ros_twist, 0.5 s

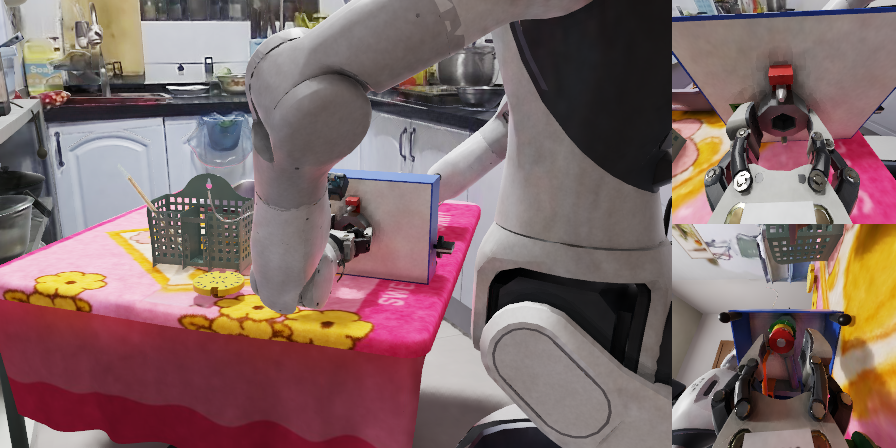R 450 -89 85, 22 97 8, -2 8 -100, 47. L 370 11 89, 19 -98 0, -98 -19 0, 61. Camera -159 890 395, 52 -81 -28, -84 -54 0

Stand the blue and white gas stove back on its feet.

right_twist: {linear: {x: 0.000, y: 0.001, z: 0.002}, angular: {x: 0.00, y: 0.01, z: 0.00}}
right_gripper: {position: 0.000}
left_twist: {linear: {x: 0.000, y: 0.000, z: 0.000}, angular: {x: 0.00, y: 0.00, z: 0.00}}
left_gripper: {position: 0.020}
